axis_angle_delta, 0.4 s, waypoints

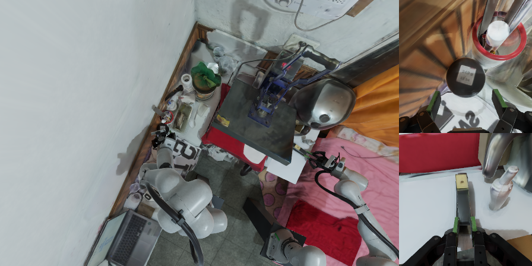R 591 -211 12, 15 85 -50, 98 -18 -1, 24. L 317 720 56, 43 40 -81, 69 -72 1, 91. Camera 377 489 1319, 3 2 -100, 41 -91 0

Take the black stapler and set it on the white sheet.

right gripper: 5.0
left position: 0.6 0.7 -2.5; rotation: 0.00 0.94 -0.35 0.3
